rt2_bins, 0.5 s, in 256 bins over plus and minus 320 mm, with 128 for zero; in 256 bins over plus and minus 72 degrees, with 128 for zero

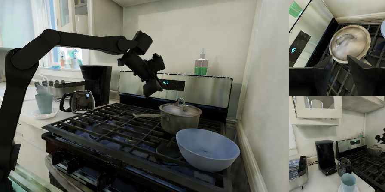R 479 -233 237, 70 -39 -60, -71 -47 -52, 30. Camera -74 -462 319, 86 47 -21, 49 -87 4

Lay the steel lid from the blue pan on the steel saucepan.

1 128 128 128 128 128 128 165
